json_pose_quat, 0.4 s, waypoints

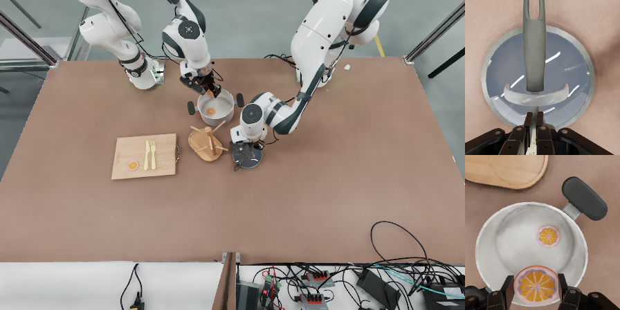R 213 -91 175, -9 9 -99, -57 -82 -2, 55. L 458 112 57, -8 7 -99, -57 -82 -1, 9. Camera 828 27 939, -34 -2 -94, 0 100 -2
{"right": {"position": [0.213, -0.091, 0.175], "rotation": [0.027, -0.952, 0.299, 0.058], "gripper": 0.055}, "left": {"position": [0.458, 0.112, 0.057], "rotation": [0.022, -0.953, 0.299, 0.051], "gripper": 0.009}}

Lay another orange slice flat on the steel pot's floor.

{"right": {"position": [0.199, -0.061, 0.141], "rotation": [0.020, -0.945, 0.321, 0.058], "gripper": 0.015}, "left": {"gripper": 0.000}}
